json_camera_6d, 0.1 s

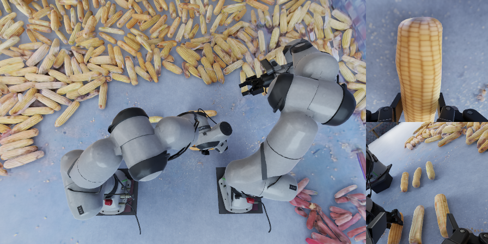R 318 -175 1012, -89 33 32, 3 -66 75, 79. L 109 152 1144, -24 36 90, 9 93 -35, 47. Camera 1165, 0 -32 -95
{"right": {"position": [0.318, -0.175, 1.012], "rotation": [-0.455, -0.676, -0.580, 0.027, -0.662, 0.749], "gripper": 0.079}, "left": {"position": [0.109, 0.152, 1.144], "rotation": [0.966, 0.001, 0.257, 0.091, 0.933, -0.347], "gripper": 0.047}}

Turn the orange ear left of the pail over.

{"right": {"position": [0.321, -0.173, 1.014], "rotation": [-0.458, -0.672, -0.582, 0.017, -0.661, 0.750], "gripper": 0.078}, "left": {"position": [0.109, 0.144, 1.160], "rotation": [0.962, -0.011, 0.273, 0.100, 0.943, -0.318], "gripper": 0.072}}
